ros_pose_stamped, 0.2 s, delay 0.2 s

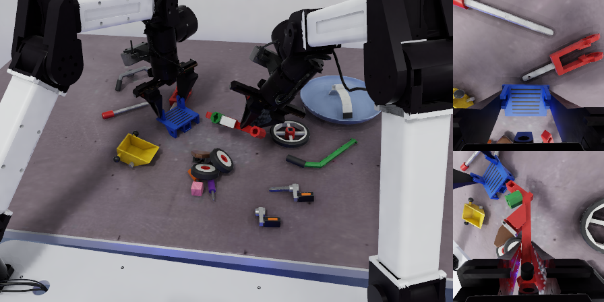R 358 -56 76, -1 55 -84, 32 -79 -52, 14. L 446 129 43, 0 0 -100, 84 -54 0, 66. Camera -250 -122 550, 74 13 -66, 17 -99 -1
right_pose: {position: {x: 0.3585, y: -0.0558, z: 0.0762}, orientation: {x: -0.946, y: -0.156, z: -0.043, w: 0.282}}
right_gripper: {position: 0.0138}
left_pose: {position: {x: 0.4461, y: 0.1295, z: 0.0429}, orientation: {x: -0.877, y: -0.480, z: -0.002, w: 0.000}}
left_gripper: {position: 0.0659}

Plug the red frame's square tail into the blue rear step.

right_pose: {position: {x: 0.3437, y: -0.0513, z: 0.0863}, orientation: {x: -0.931, y: -0.061, z: 0.076, w: 0.351}}
right_gripper: {position: 0.0000}
left_pose: {position: {x: 0.4459, y: 0.1284, z: 0.0429}, orientation: {x: -0.880, y: -0.476, z: -0.003, w: 0.000}}
left_gripper: {position: 0.0518}
